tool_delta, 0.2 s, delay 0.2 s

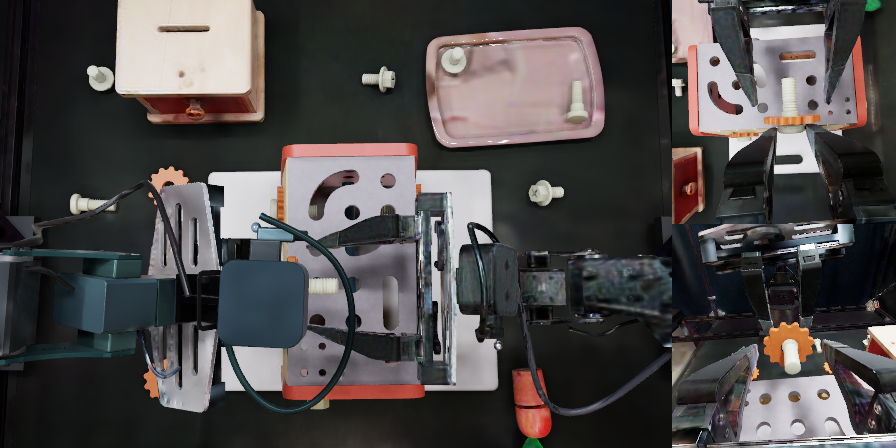R -18 460 2, -100 5 0, 0 1 100, 60. L -56 465 3, 55 83 5, 1 5 -100, 23. Camera 698, -1 99 12, 100 1 0

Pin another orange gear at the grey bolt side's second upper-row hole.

R516511465496483509501 L458497494500499500477
